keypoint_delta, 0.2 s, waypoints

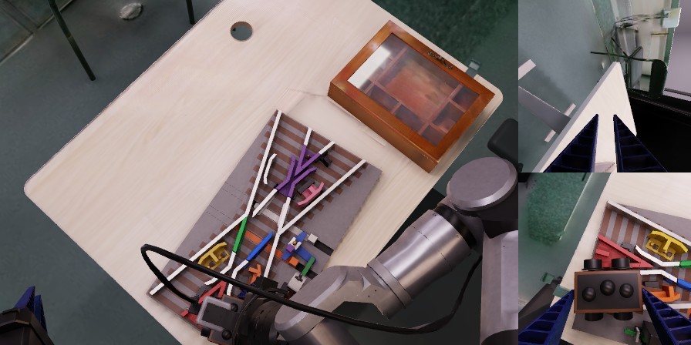R -44 953 73, -49 86 15, 30 0 96, 88. L -365 909 111, -27 57 78, -19 -82 54, 21. Camera 1024, 0 94 34, 100 0 0

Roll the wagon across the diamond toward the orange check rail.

R502500506497500493501500508 L500500500499496502501504498
